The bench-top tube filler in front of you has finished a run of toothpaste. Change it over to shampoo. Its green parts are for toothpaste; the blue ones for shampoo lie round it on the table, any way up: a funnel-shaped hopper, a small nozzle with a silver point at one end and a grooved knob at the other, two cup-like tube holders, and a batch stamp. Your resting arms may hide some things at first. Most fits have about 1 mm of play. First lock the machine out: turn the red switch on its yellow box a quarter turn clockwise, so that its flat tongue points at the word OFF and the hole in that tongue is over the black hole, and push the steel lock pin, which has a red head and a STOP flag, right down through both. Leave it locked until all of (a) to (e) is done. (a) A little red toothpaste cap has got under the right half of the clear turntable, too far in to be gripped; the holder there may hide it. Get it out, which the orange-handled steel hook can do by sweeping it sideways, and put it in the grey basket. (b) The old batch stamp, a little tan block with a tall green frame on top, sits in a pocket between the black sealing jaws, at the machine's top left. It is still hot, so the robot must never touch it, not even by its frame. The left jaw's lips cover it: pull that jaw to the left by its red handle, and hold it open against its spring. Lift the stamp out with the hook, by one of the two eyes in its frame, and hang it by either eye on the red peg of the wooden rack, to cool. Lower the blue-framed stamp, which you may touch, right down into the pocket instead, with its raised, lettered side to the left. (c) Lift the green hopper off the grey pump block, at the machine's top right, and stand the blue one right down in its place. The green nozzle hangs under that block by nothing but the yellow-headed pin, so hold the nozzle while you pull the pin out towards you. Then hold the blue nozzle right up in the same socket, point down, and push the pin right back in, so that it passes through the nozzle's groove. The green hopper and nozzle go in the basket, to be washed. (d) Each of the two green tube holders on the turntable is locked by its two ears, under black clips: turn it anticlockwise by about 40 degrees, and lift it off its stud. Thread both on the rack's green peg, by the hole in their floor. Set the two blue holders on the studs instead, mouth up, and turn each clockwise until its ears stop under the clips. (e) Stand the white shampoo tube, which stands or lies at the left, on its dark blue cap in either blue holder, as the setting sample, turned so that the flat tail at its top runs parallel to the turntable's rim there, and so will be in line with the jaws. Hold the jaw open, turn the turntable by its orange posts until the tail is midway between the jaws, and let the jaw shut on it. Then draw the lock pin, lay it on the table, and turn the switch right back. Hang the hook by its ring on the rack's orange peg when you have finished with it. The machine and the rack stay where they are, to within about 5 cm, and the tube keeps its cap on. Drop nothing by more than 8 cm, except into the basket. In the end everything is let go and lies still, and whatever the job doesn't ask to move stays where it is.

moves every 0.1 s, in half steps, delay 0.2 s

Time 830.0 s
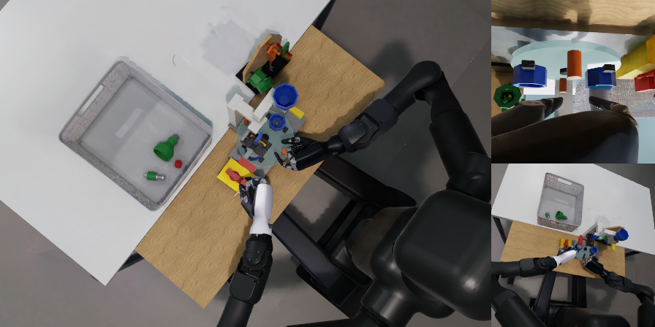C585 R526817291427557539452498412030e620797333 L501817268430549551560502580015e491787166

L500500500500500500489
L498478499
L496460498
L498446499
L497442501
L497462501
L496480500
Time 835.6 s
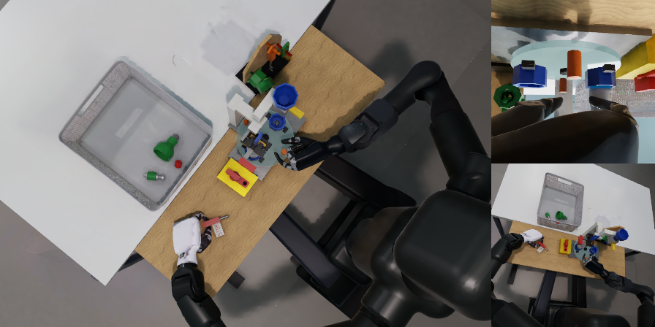C585 R526817291427557539452498412030e620797333 L475837239547586518465500594015e500796154

hold
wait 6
L498502499499498502527
L498502499499498502527
L501500498498500499516
L503502497
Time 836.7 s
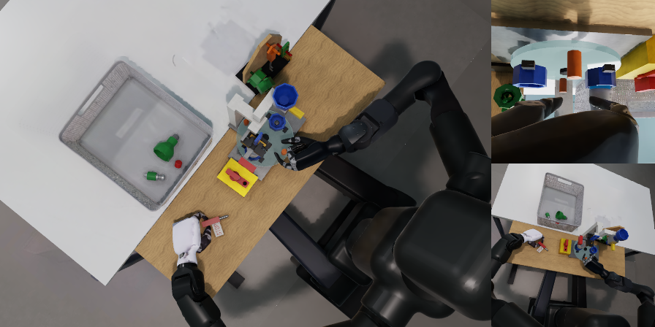C585 R526817291427557539452498412031e620797333 L474837240546587519464498593030e499796154

L503502497
L503504497
L503502497
L495472496
L487440494500500500500
L496426520503502503526
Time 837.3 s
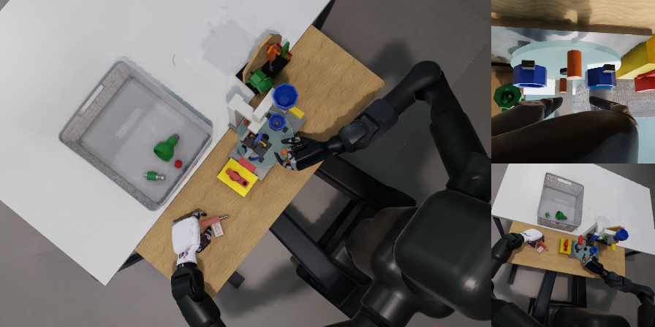C585 R526817291427557539452498412031e620797333 L475837239548586516465502594032e499795155

L510424548507504505526
L531438565509508504513
L540452569510512502500
L544462569508512501500
L527472549506508501500
